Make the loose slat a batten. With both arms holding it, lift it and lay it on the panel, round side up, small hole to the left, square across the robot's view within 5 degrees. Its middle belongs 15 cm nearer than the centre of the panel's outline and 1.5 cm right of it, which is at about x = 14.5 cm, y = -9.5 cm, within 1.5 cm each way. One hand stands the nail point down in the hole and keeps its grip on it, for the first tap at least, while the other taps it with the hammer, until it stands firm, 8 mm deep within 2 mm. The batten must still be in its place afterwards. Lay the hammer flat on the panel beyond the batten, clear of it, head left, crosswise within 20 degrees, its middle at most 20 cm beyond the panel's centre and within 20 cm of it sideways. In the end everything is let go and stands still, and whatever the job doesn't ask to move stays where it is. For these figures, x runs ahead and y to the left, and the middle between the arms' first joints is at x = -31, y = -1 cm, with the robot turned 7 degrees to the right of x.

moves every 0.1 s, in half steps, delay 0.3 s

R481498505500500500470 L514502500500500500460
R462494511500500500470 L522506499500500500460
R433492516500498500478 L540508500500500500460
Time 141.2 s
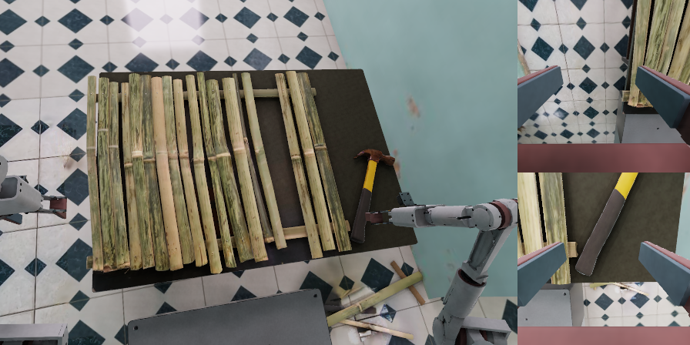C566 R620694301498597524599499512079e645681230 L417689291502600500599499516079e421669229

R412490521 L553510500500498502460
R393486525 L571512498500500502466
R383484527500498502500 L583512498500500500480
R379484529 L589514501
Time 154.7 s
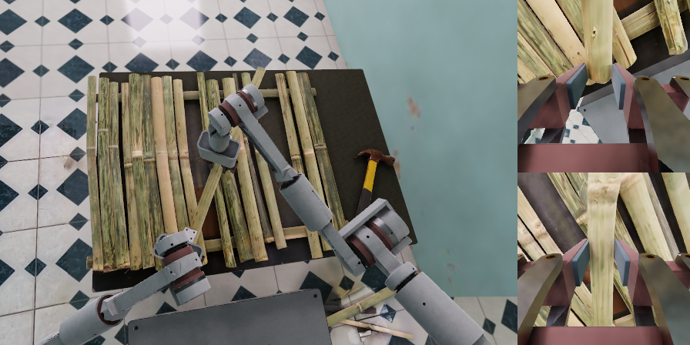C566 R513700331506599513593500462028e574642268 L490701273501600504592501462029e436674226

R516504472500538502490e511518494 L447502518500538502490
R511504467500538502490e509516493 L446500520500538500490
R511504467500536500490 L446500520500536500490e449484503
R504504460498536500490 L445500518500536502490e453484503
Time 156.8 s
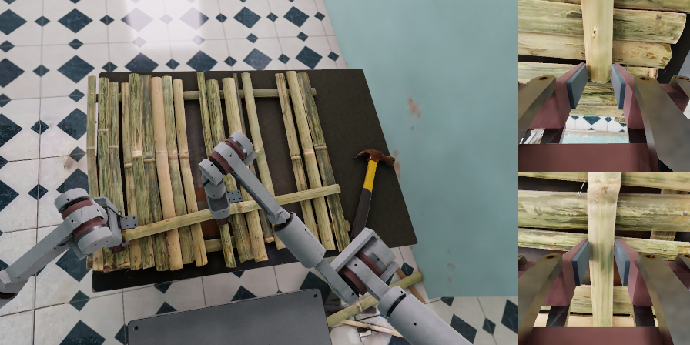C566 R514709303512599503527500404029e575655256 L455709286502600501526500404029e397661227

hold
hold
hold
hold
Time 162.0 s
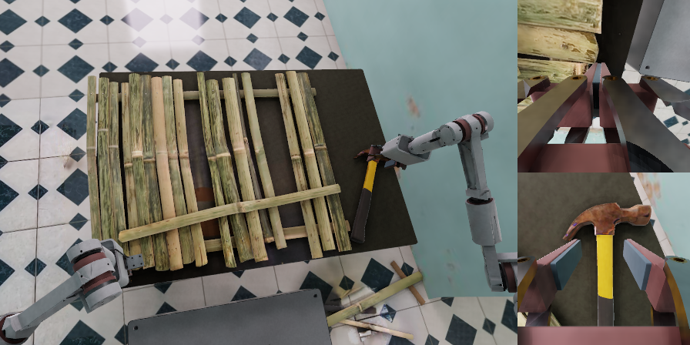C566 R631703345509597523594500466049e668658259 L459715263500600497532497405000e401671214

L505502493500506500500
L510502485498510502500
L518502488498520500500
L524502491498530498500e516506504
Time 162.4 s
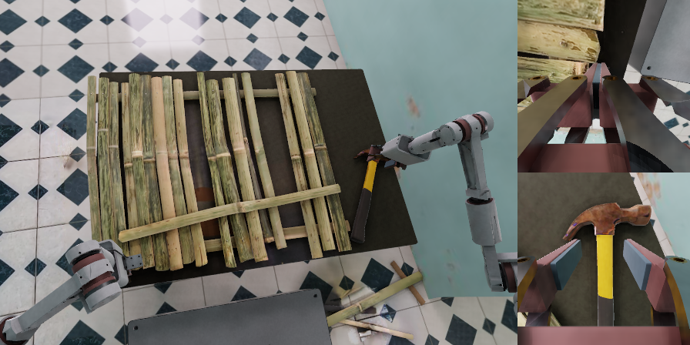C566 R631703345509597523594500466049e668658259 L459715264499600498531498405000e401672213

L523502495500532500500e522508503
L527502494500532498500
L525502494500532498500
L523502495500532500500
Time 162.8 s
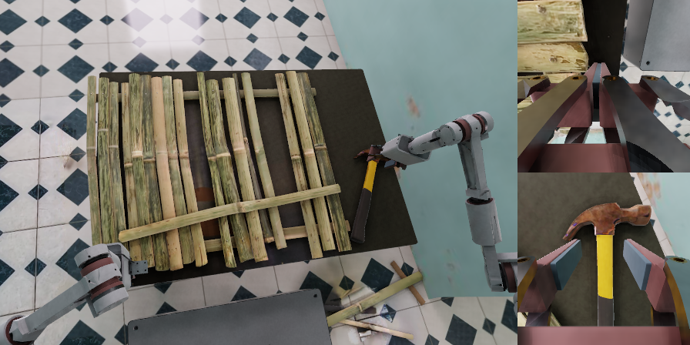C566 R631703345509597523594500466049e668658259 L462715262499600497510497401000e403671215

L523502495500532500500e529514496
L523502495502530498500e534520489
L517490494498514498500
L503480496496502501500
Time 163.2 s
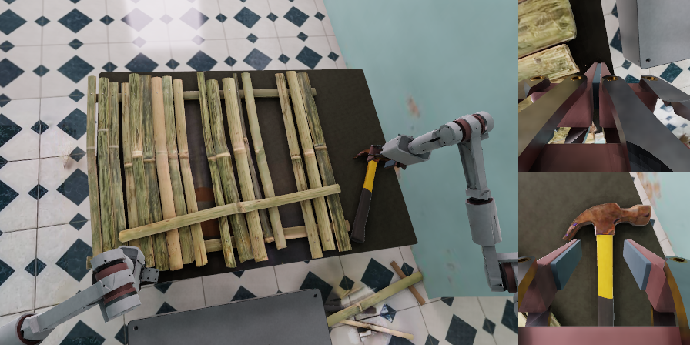C566 R631703345509597523594500466049e668658259 L467715261498600498484497401000e405671217

L500486502e524508501
L502496502e519510495
hold
hold
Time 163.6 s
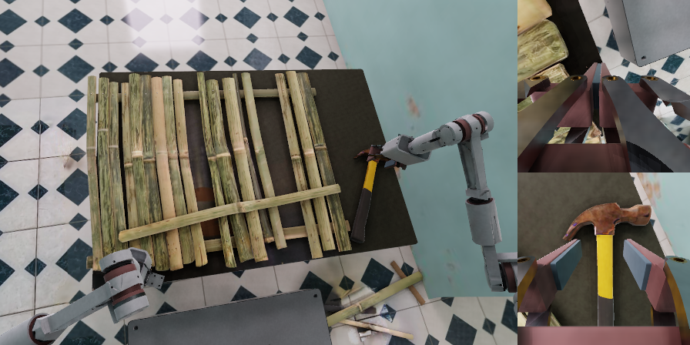C566 R631703345509597523594500466049e668658259 L470713260498600495477495403000e410673217

hold
L500500500500488500515
L500498502500480502515
L502498502500468502513
L501498504502456500500e551526471
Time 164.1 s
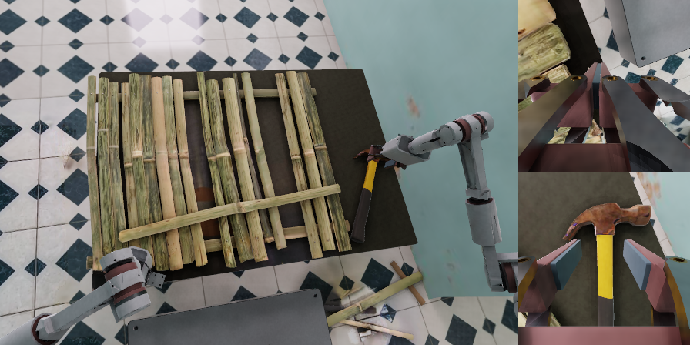C566 R631703345509597523594500466049e668658259 L470713260498600495480495402001e413675216

L502496502502454500500e555528468
L506498499500452500500
L504498501502464500500
L504498501502476500500
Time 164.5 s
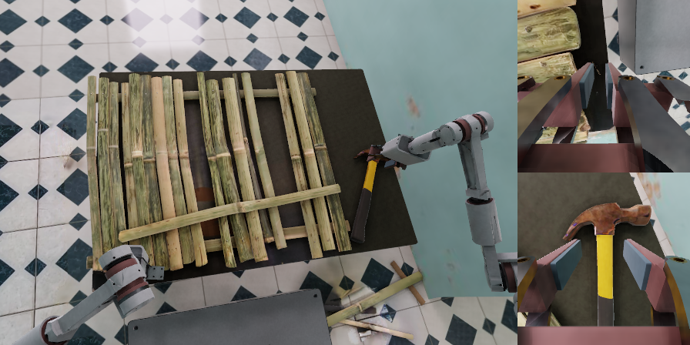C566 R631703345509597523594500466049e668658259 L470712260498600495510496401014e419678212

L502500500500488500500
hold
hold
hold
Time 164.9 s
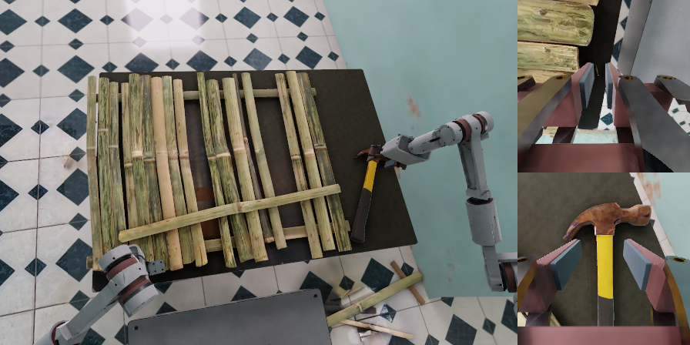C566 R631703345509597523594500466049e668658259 L470712261499600496530497405014e425680209

R500512498 L498500500500496500500
R503524496 L496502499500494502500
R503536494500498500500 L494504497500486502500
R503546494 L490504497498478502500
R503542494 L492510497500480500500
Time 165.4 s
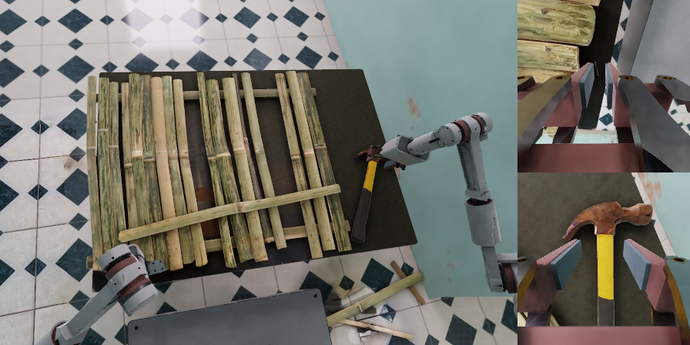C566 R631705345508597523594500466049e668659258 L470712261499600496532497405014e426681208

R501534496 L494516497502484500500
R500524498 L495516495502492500500
R500518498 L498514498
R500508498 L498508498e506504489
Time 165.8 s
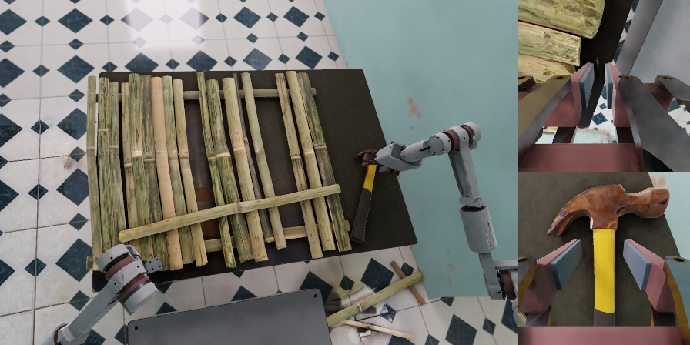C566 R631713344508597523594500467049e669661255 L469713260499600496544497410014e427682206

Le509504493
hold
hold
hold
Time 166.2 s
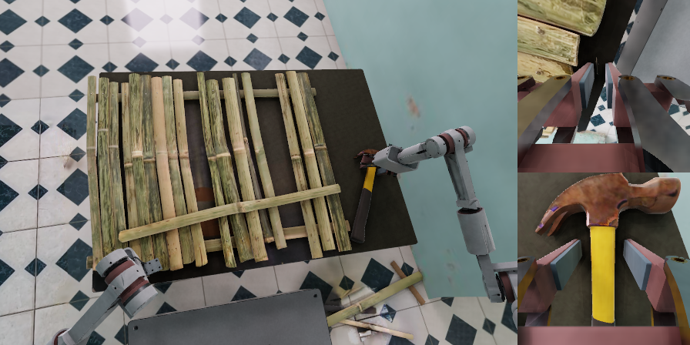C566 R631716344508597523594500467049e669661254 L469715260499600497546498411014e427683204

R500500500500498500460 L498502500500500500491
R500502500500498500460 L498502500500500500491
R500504498500500500461
R497504493498500500477
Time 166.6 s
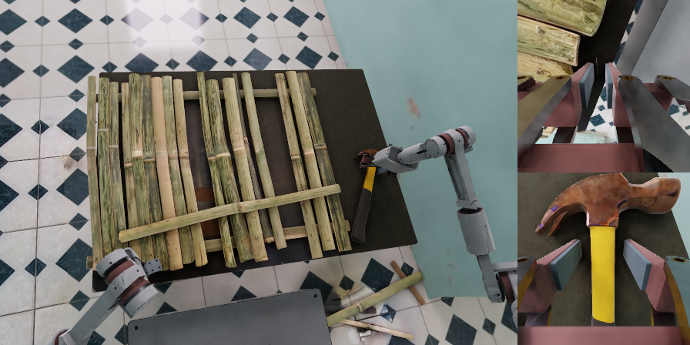C566 R632715344509597523594500467040e669661254 L468715261499600498546499411010e428683203

R498498498498500500477
R500500500500500500477
hold
hold
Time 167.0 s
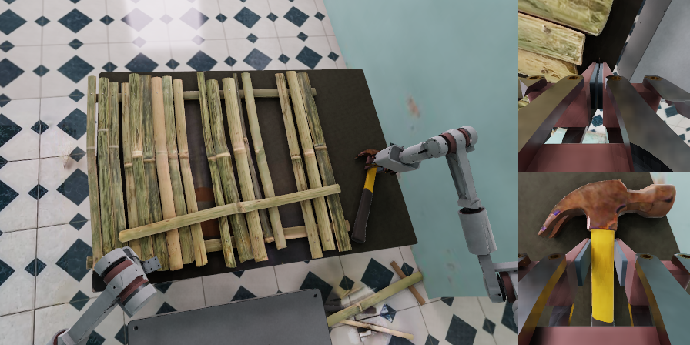C566 R632715344509597524594499466025e669661254 L468715261499600498547499412002e427683203

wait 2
L500500500500500500515
L500500500500500500515
L500500500500500500510
hold
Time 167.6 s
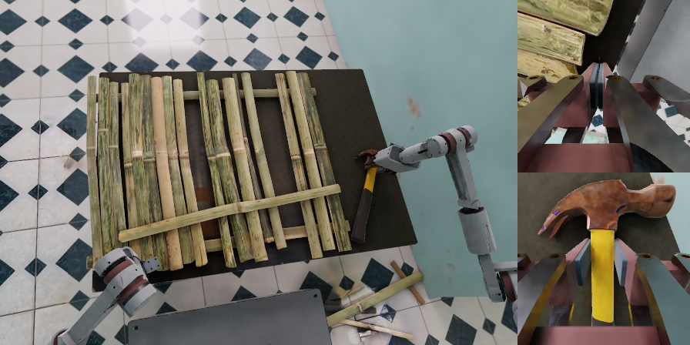C566 R632715344509597524594499466025e669661254 L468715261499600498547499412004e427683203

hold
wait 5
L500502500500498500491
L500502500500498500491
L500500502500500500495
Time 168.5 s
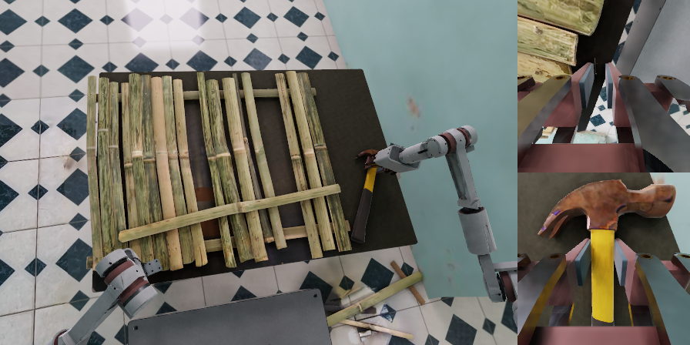C566 R632715344509597524594499466025e669661254 L469715260499600497545498411014e427683203

hold
hold
hold
hold
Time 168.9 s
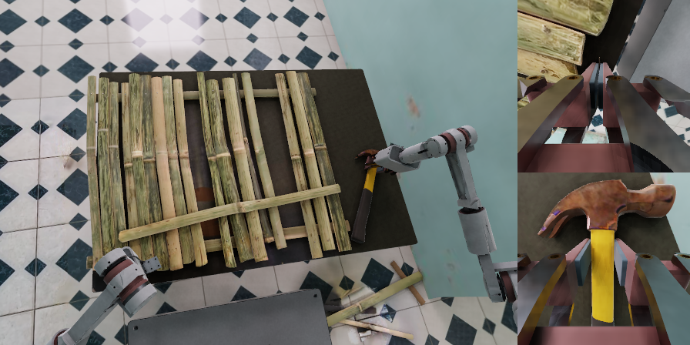C566 R632715344509597524594499466025e669661254 L468715261499600498547499412002e427683203

hold
hold
hold
L500500500500500500514
L500500500500500500514
L500500500500500500510
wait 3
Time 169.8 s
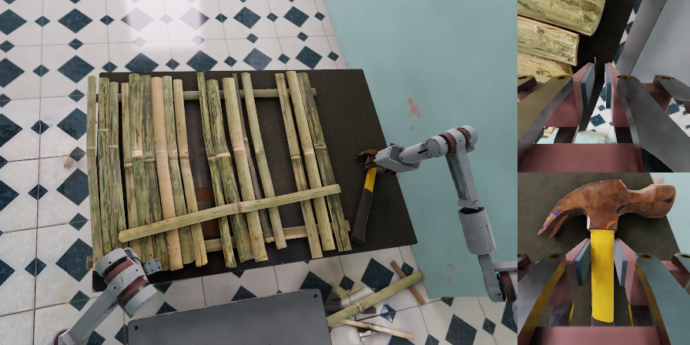C566 R632715344509597524594499466025e669661254 L469715260499600497545498411013e428683203

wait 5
L500500500500498500491
L500500500500498500491
hold
hold
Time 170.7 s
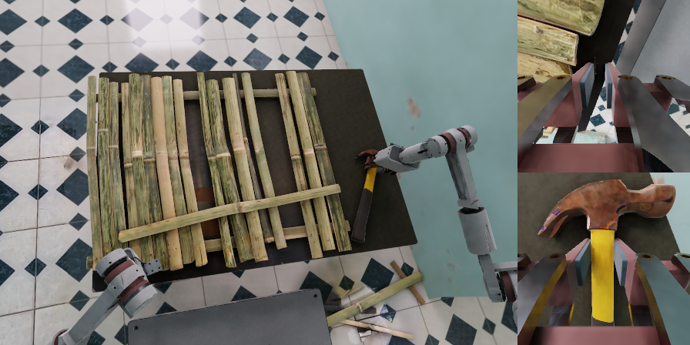C566 R632715344509597524594499466025e669661254 L468715260499600497546498411010e428683203

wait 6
R498480500 L500496500
R498460500 L500492500
R498430500 L500486502
R498402502 L500482502
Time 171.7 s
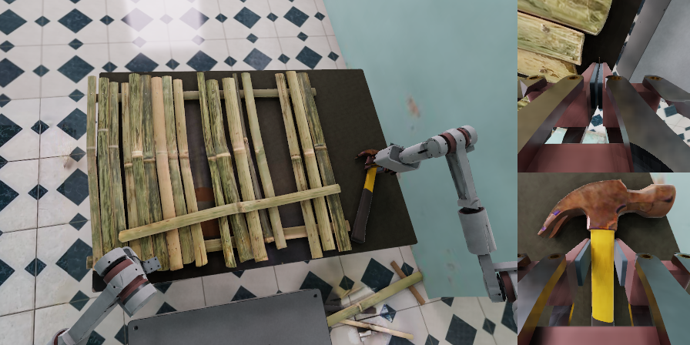C566 R632715343509597522594499467025e669660255 L468715261499600497547498412002e428683204

R471396492500496512490 L502476502
R444396482501492522490 L502472502
R416426467500488530490 L502466502e633512477
R393456456499484536490 L506460499498500500500e636504485
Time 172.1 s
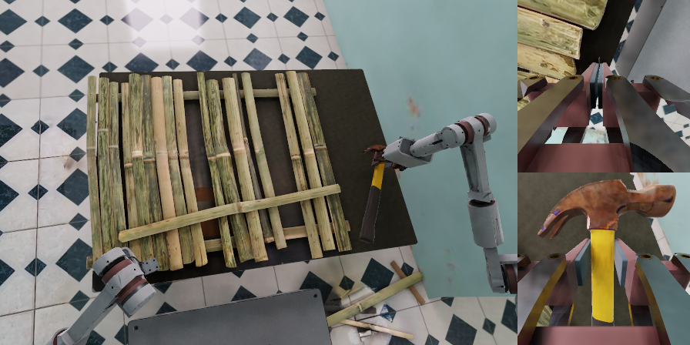C566 R629697341505598521595502469025e668658259 L467712260498600496547498412002e433683204

R386470451498484538490e456538481 L511460506498500498500e562490521
R386474449496484540490e449542476 L494458525504504501500
R382474448496484540490 L488474539502508502500
R384472449498484540490 L484488552499510506500e468482556
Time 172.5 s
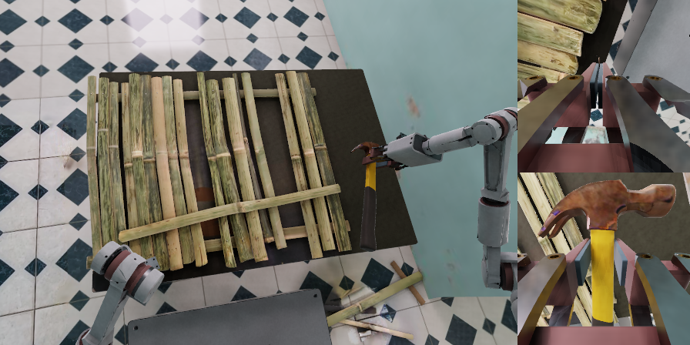C566 R608685332478596519594526478025e664660259 L467704260497600496545497411002e449683204

R384472447498484540490 L479494558499512508500e455480560
R386474447496484538490 L475496559499512508500
R384478447496484538490 L478496555499510508500
R384482447497486536490 L478494555499512508500
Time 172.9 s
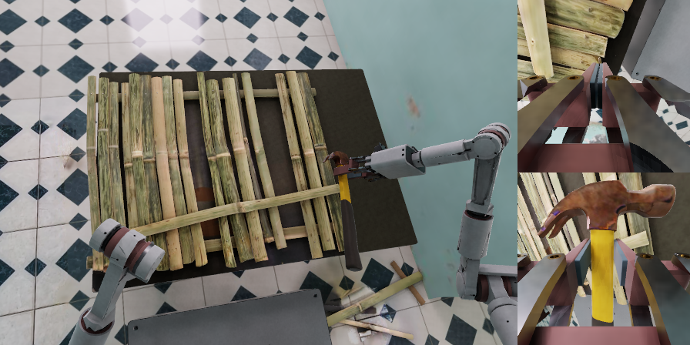C566 R582679321448584512584554489025e653668253 L465700270494600496539499408002e449679214

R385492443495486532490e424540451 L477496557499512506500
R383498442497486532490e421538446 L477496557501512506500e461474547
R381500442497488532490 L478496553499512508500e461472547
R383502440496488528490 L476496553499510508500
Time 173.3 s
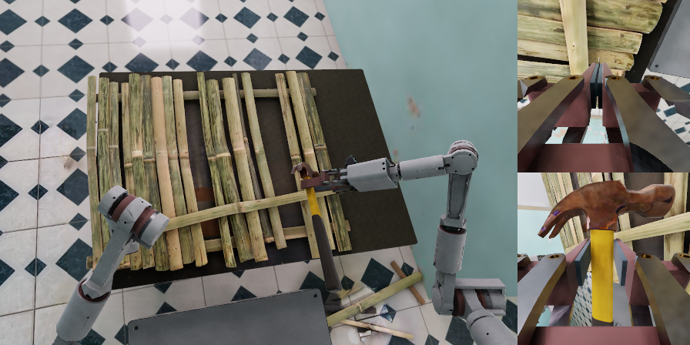C566 R557675309426568503568574496025e641676244 L460700282488599496530499405001e443675224

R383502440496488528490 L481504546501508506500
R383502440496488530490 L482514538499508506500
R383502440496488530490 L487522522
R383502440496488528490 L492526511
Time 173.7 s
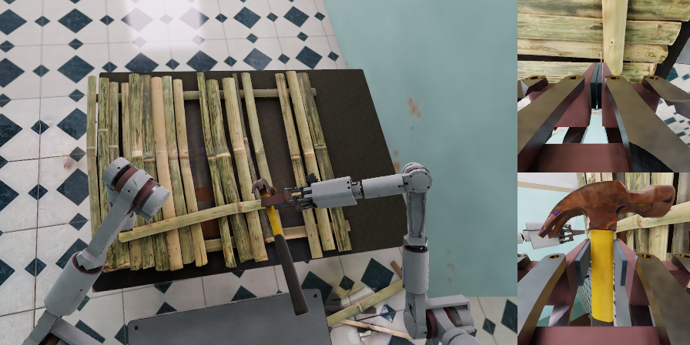C566 R531675297413549495549587500025e626682232 L456700294483598497523501403001e437670232

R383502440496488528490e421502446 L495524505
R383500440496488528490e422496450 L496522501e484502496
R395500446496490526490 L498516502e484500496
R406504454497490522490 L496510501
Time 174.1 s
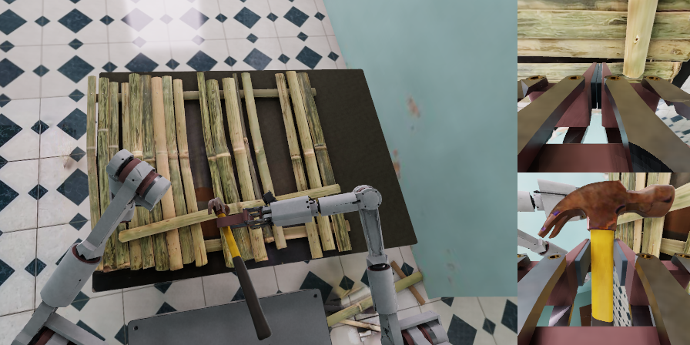C566 R506676285405529486529596502025e612684221 L454705297481598497521501402001e434669233

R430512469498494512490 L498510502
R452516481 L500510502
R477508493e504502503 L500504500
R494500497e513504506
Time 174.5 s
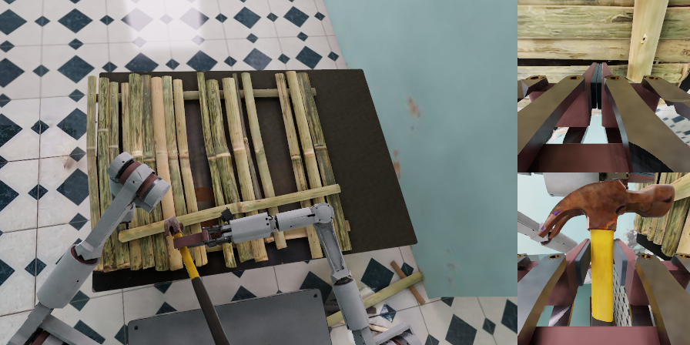C566 R486678275403514479514599502025e601683214 L453708298481598497520501402001e433669232

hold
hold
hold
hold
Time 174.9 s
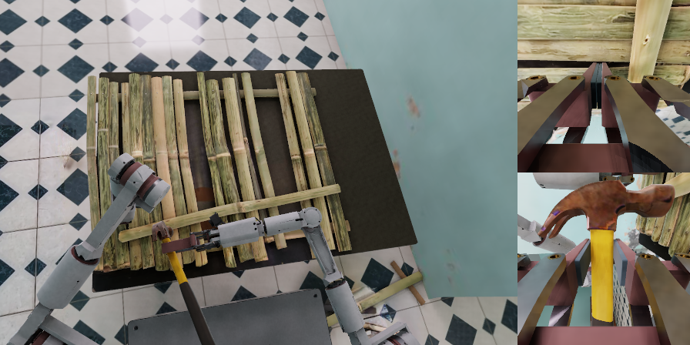C566 R483679274403514479514599502025e600683214 L454709298481598497520500402001e433669232

hold
R516488504 L498490500
R529476508 L496480499
R557476523501502494490 L492468499
R580480534502504488490 L490458499
R600490549507506481490e569506542 L468462495506498489500
R611496555508506475490e575502553 L449470490511496477505
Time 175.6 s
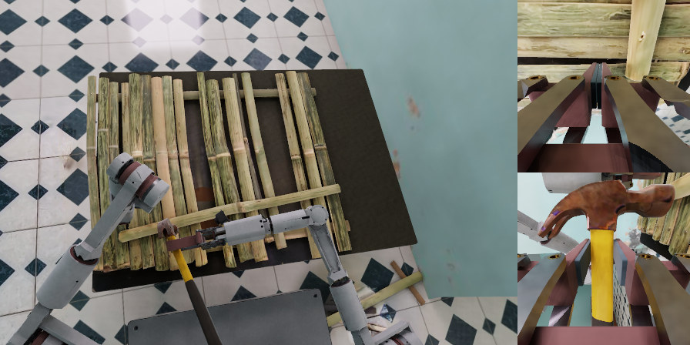C566 R490675276403515479515599502025e604683217 L453705297481598496520500402001e431669232

R615500559508508473490 L432486484512492471500
R612500561508508473490 L424498481513492469500
R615500559508508473490 L418502480515490468500
R616500561508508471490 L418502480515490468500
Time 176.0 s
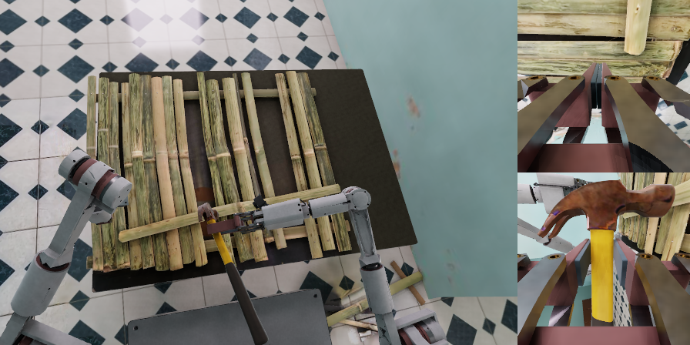C566 R513674287407533485533594504025e618683226 L443698295496600502523503403001e425671227

R614500561508508471490 L430508482513490468500
R614498561508508473490 L440512483513490466500
R617500560508508473490e551472550 L458520486515490466500
R616502561508508471490e548470547 L471526490515490466500
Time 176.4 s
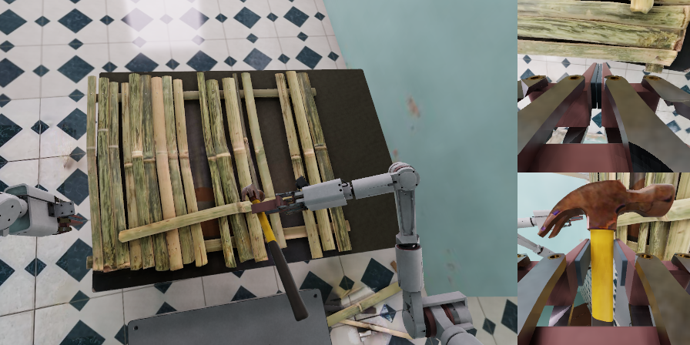C566 R538674300416553492553585507025e632679239 L427699291521597514530507405001e416676213

R613506559509508469490 L483530491513490466500
R613512559509510467490 L491532493513490466500
R615520559509510463490 L495534493513492466500
R613526557510510461490 L499536494513492464500
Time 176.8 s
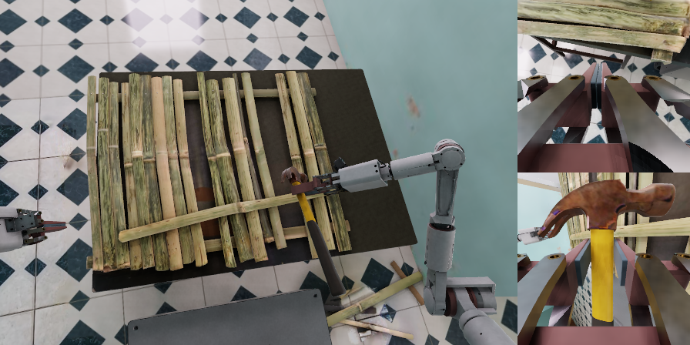C566 R563675312429571499571570508025e643673249 L420704290544586527538509408001e415679200

R613528557510510459490 L501536496513490464500e532510476
R613530557510510459490 L501536496513490466500e529508482
R611528557510510461490e534474517 L507538497513492466500
R613530555510510459490e528476514 L507542497513492466500
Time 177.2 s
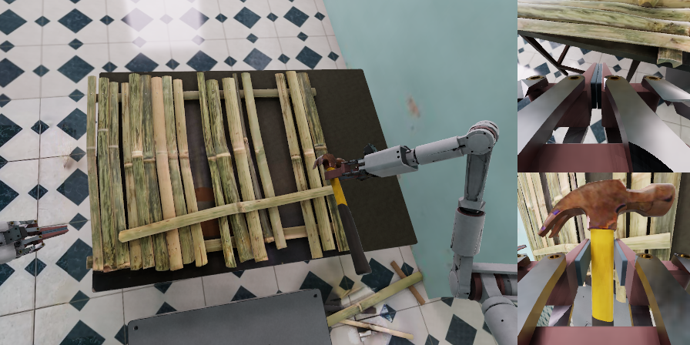C566 R588681324454588509589546506025e655666257 L420711289563567538545508411001e420682193

R610534552510510461490 L512542500513492466500
R608540552510510461490 L516542502511492469500
R583570538506508471490 L519540505508492475500
R555598524505506481490 L521536505507494479500
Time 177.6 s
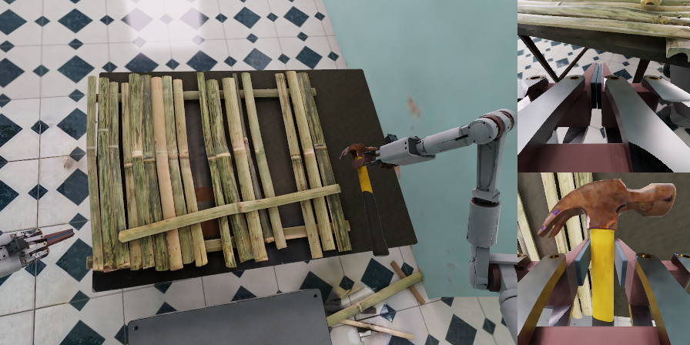C566 R612688336483597519599517501025e662661259 L422719289576543549552505415001e424683190

R527598508501502490490 L518528503507496483500
R507588497 L514522504506498487500
R501560496 L508510503503500494500
R503540496
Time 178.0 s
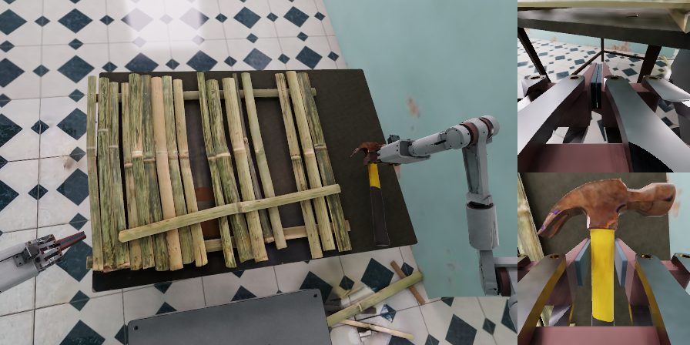C566 R625706343500597524600501497025e666661256 L427728289580527554556501417001e426683190

R502526500
R500520498e489510492
R500512498e491508495
R500504500
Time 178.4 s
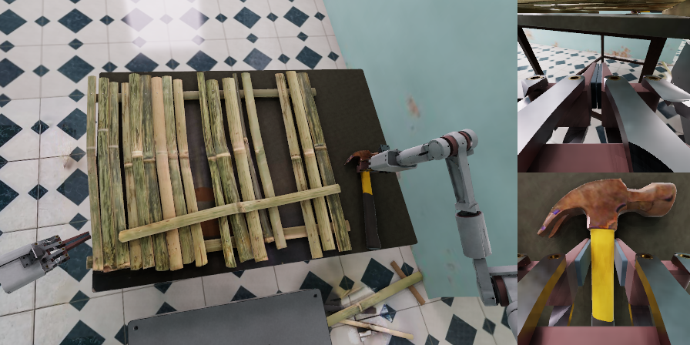C566 R625715343500597524600501497025e666664252 L428729290580524554556501417001e426683191

R502504500
R502504500
hold
R500504500
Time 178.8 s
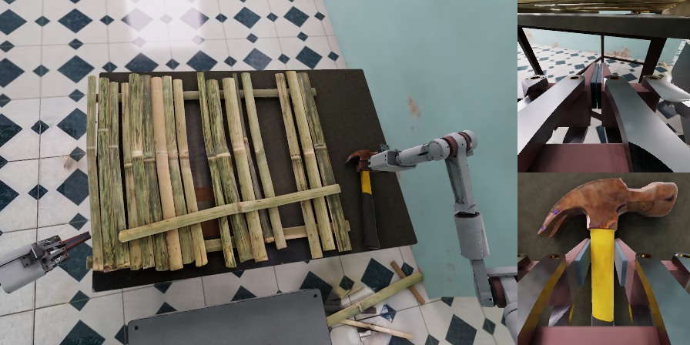C566 R625715343499597524600501497025e665665251 L428729290580524554556501417001e426683191

R502504500
R502504500
R500504498
R502504498
R502504500
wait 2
R502504500500500498528 L488484496497500506540
R502504500500500498528 L479466495494502513540
R498504500498498500524 L473444494488506527535
R504502499498500500507 L469426491482510538516
R503490496 L478420497481512548505
R501480494 L488420502478514553500
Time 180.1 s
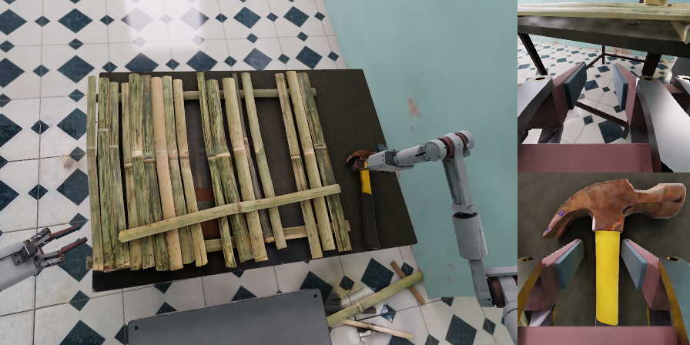C566 R624716343499597524600501497051e665665251 L424722289578536551555501416042e424683191

R499466492 L507424507478514553500
R499454490 L519428509478514555500
R496454471500498500500 L553442512478516553500
R495458451500496500500 L585452516480516552500
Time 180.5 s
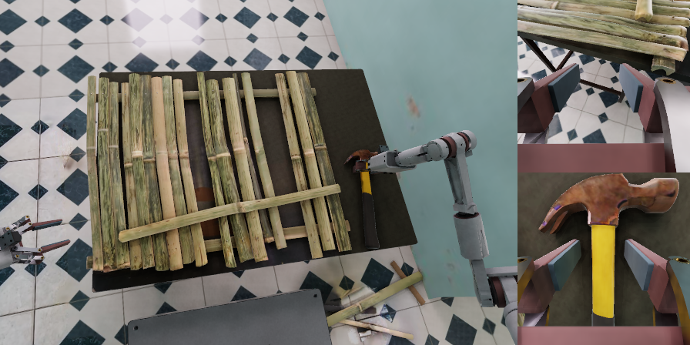C566 R625713341500597523600500497051e666665251 L421705288561571535545504411047e419681196

R491474440502494498500 L609464518481516550500
R490492432500494498500 L623472518481516546500
R491500438498494500500 L627476519482514540500e580466605
R491500448500494500500 L628478521484512538500e592460600
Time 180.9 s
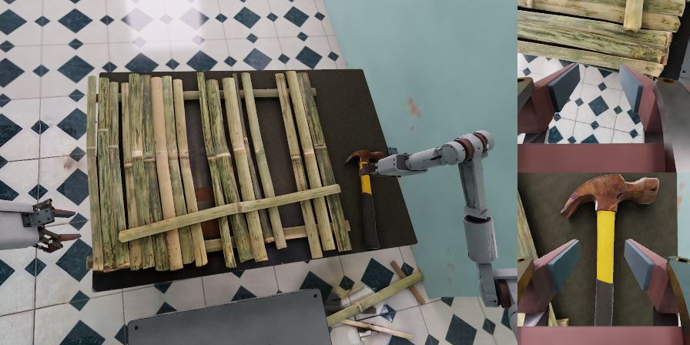C566 R623703332500597525600500500051e668664249 L436695290529594515535504406047e420676213

R494500461 L630488521490508525500
R496500471 L628498523494506513500
R498500486 L628508521497504506500
L626512522
